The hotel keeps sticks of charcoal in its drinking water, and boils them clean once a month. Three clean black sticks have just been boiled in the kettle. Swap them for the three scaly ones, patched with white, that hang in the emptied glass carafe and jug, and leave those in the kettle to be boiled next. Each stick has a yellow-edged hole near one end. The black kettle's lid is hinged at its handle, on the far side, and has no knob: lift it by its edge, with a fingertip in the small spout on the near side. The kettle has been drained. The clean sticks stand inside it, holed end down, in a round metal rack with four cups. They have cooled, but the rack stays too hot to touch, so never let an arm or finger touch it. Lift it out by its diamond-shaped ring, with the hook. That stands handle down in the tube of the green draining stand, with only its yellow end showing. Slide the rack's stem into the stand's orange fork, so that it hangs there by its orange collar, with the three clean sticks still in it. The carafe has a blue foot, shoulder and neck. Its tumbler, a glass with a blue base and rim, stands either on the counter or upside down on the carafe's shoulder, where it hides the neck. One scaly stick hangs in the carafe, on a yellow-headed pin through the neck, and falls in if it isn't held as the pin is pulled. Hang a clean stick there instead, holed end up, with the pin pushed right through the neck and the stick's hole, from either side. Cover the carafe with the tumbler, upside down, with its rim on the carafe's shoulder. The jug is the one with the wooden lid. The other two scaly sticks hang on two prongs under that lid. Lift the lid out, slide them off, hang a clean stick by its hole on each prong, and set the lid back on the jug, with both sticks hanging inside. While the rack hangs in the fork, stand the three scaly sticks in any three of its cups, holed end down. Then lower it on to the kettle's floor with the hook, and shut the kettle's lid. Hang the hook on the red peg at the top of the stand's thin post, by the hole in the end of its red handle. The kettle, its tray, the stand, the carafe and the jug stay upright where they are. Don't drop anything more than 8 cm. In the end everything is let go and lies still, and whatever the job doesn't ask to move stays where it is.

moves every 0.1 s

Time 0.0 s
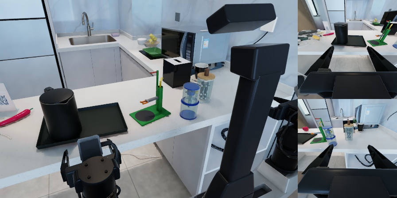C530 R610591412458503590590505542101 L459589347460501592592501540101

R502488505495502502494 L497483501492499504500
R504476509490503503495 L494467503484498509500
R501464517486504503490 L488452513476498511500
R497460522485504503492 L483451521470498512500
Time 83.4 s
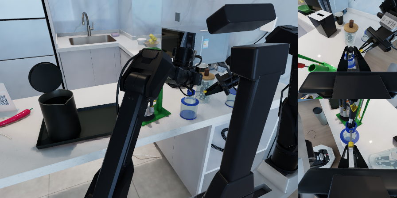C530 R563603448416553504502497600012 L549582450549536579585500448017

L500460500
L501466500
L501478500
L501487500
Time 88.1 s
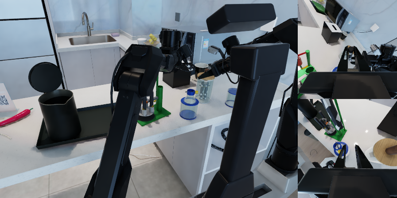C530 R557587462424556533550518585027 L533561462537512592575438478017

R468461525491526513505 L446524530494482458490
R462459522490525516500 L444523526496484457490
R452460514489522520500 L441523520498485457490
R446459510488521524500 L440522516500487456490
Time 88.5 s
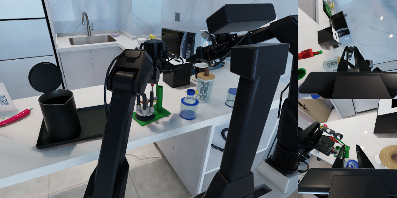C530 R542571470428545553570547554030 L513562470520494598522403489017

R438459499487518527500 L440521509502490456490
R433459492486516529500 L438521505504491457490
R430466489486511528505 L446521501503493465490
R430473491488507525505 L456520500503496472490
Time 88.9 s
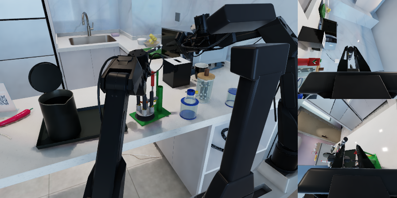C530 R518556469427528563553581525033 L492562470503479598465408481017

R454490499494503513500 L471518500502497482490
R476501504499500503500 L480517501500498490490
R494503507 L490517503498499496490
R498499504 L494515504
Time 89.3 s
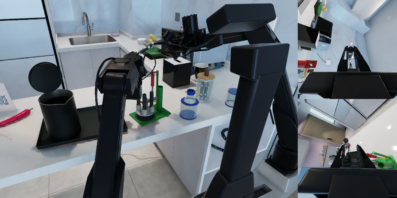C530 R508555469426525562547585522035 L486563469498475597452415477017

R501499502 L497515504
R501499502 L497515504
R501500502 L497515504
L497515504
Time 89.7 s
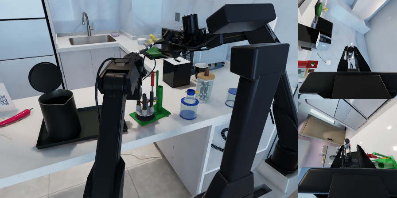C530 R508555469426524563547585522035 L486564469498476597453415478017

L498512503
L498507502
L499503501
hold
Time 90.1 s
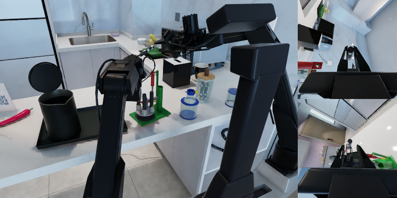C530 R508555469426524563547585522035 L485567470498477597453414479017

hold
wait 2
R495501504
R491502507500500501500
R487506511500500501496
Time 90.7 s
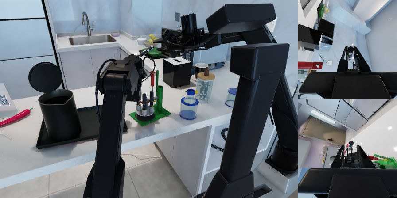C530 R506555471426523563546586523034 L485567470498477597453414479017

R484508513
R488506510500500500494
R492504506
R497501502
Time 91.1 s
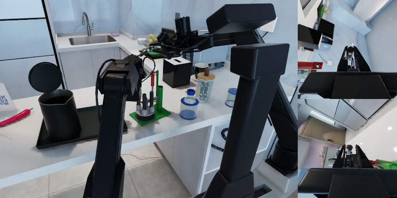C530 R502557475426523563546586522028 L485567470498477597453414479017

hold
R500499500500499500471
R500500499500499500471
R500500500500500500483
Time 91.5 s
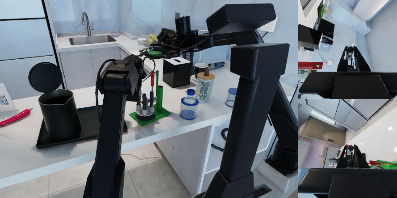C530 R502557475426523563546586523017 L485567470498478597453414479017

R500500500500500500483
R500500500500500500483
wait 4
L500500500500500500516
L500500500500500500516
L500500500500500500513
hold
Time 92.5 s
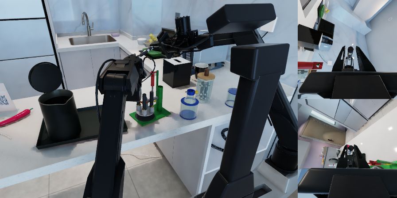C530 R502557475426523563546586523017 L485567470498478597453414479032

hold
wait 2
L501501489
L502502479
L503502474
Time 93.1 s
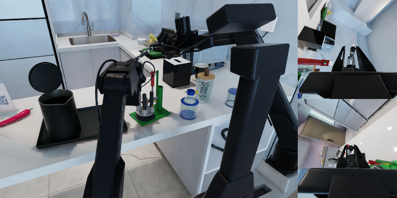C530 R502557475426524563547586522017 L484572466497480598453414481032

L504492473
L505488479503501500500
L504488485503501500500
L503488491
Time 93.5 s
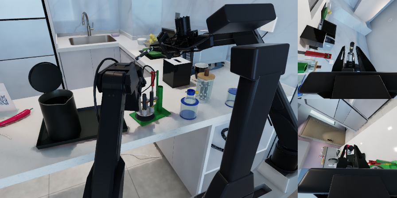C530 R502557475426524563547586522017 L485573460497480598453414481032

L503488494
L503488495
L503488496
L503488496
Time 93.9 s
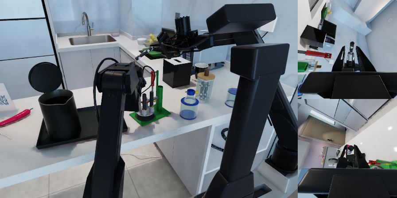C530 R502557475426524563547586522017 L485572460497479598453414480032

L503488496
L503490497
L502494498
L501498499
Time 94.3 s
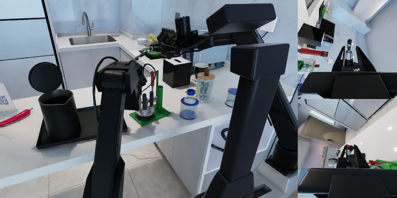C530 R502557475426524563547586522017 L486570459498477597453414479032

hold
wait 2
R490507492508497489490 L490499485498500500500
R480515484517495478490 L480499470496500500500
R469523473523492469490 L473495462496500500500
